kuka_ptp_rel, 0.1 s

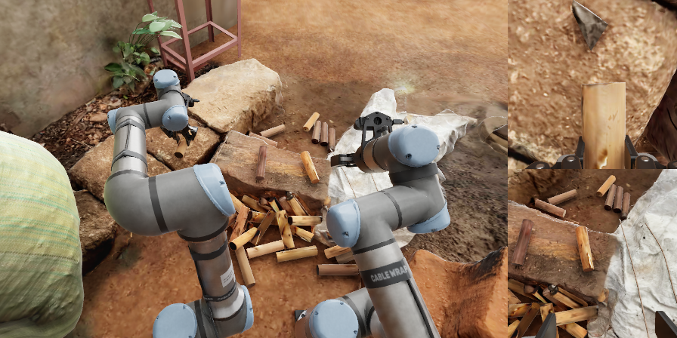R joints -73 -53 -112 -77 81 15, 373 -277 442, 50 -1 -87, 0 -100 1, 88. L joints -73 -113 -84 -73 89 26, 658 262 197, 2 -1 -100, -17 -98 1, 36. Camera -103 31 1100, 57 -4 -82, -3 -100 3

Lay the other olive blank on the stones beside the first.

L: PTP_REL {A1 0.98, A2 -0.04, A3 0.09, A4 -0.22, A5 0.07, A6 0.80}
L: GRIP(0.3)
